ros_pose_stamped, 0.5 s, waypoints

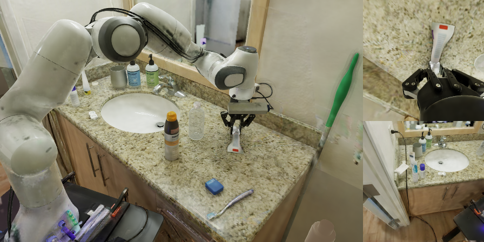R 570 -432 16, 0 0 -100, -35 93 0, 30. Camera -312 -538 650, 77 30 -56, 36 -93 0
pose: {position: {x: 0.5705, y: -0.4321, z: 0.0162}, orientation: {x: 0.180, y: -0.984, z: -0.001, w: 0.000}}
gripper: {position: 0.0303}

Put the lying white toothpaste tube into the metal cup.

pose: {position: {x: 0.5685, y: -0.4304, z: 0.0590}, orientation: {x: 0.181, y: -0.984, z: -0.002, w: 0.002}}
gripper: {position: 0.0003}
